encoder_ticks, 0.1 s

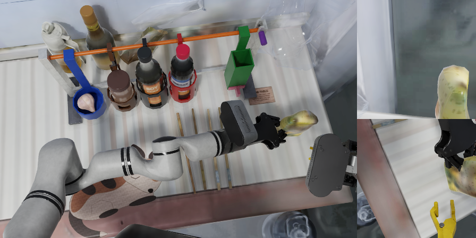R joints 58 35 -109 -110 99 98 -33, 331 -301 233, 29 -11 -95, 96 -1 29, 37. L joints -54 -114 130 79 155 22 157, 419 -206 131, 47 -81 -35, -86 -51 0, 11. Camera 137 6 892, 31 7 -95, 21 -98 0
2703,2450,813,802,3169,3159,1668,37,1435,745,3522,2950,3812,2302,3834,11

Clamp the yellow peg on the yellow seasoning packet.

3030,2616,644,1052,3102,3356,1554,0,1435,745,3522,2950,3812,2302,3834,0
